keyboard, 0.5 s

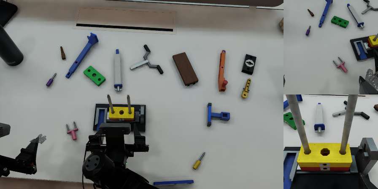R -63 704 225, 3 37 93, 100 -1 -2, 86. L -279 554 152, 18 58 80, 97 0 -22, 86. Camera 765, 0 91 42, 100 0 0

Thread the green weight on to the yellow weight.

-
